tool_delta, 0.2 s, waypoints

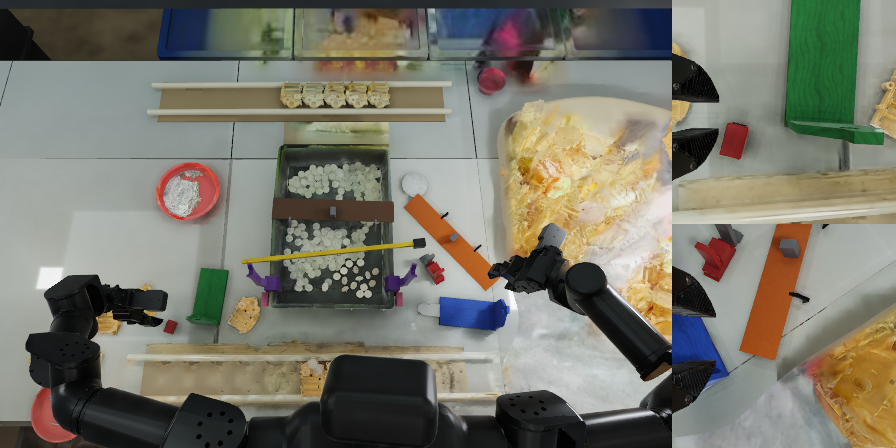R 445 1240 301, -4 99 14, 82 11 -56, 39. L -497 1338 224, 21 98 -2, -3 -1 -100, 23. Camera 1389, 0 94 35, 100 0 0

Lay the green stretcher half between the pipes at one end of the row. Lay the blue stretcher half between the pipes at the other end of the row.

R492520494499505487499 L531506491499512501499
